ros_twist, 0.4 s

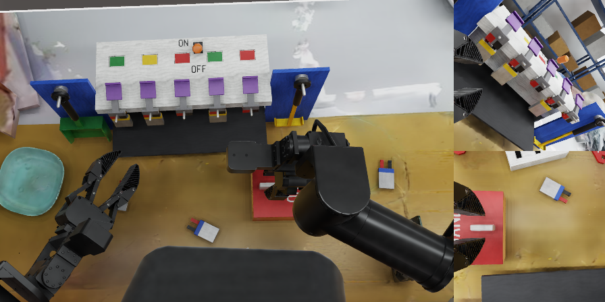R 309 -96 110, 1 20 -98, 100 -2 0, 29. L 340 184 184, 84 -45 -32, -55 -67 -50, 33. Camera 96 1 1104, 27 -1 -96, -4 -100 0

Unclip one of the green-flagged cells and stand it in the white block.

right_twist: {linear: {x: 0.000, y: 0.000, z: 0.000}, angular: {x: 0.00, y: 0.00, z: 0.00}}
right_gripper: {position: 0.030}
left_twist: {linear: {x: 0.084, y: 0.040, z: 0.018}, angular: {x: -0.48, y: 0.13, z: 0.79}}
left_gripper: {position: 0.034}
